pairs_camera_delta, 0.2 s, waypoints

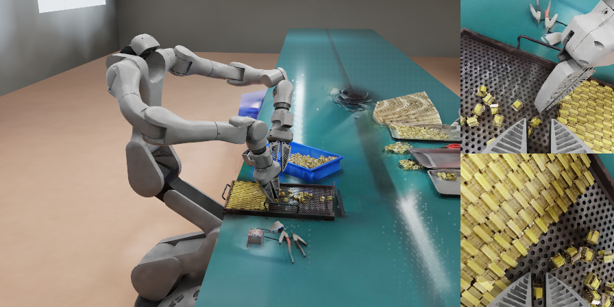R 167 169 1832, 28 76 58, 72 -57 40, 11. L 189 56 1873, -9 94 -33, -97 -16 -19, 22. Camera 815, 0 -94 -34

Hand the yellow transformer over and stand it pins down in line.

R: position x=-1 y=-6 z=-1 rotation rx=+0.3 ry=-0.2 rz=+0.0 grip=-7 | L: position x=-2 y=+1 z=+1 rotation rx=+0.1 ry=+0.0 rz=+0.2 grip=+1
